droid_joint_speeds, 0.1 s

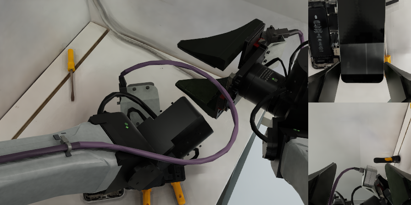R joints -18 60 16 42 -60 90, 272 -120 215, 74 67 -2, -3 1 -100, 86. L joints -64 85 50 -35 -30 -56, 182 -35 61, 57 -5 -82, -5 -100 3, 74. Camera -119 -5 710, 55 -9 -83, -16 -99 0

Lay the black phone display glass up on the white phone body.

[0.00, 0.00, 0.00, 0.00, 0.00, 0.00, 0.00, 0.04, -0.06, -0.07, 0.01, 0.02, 0.02, 0.27]
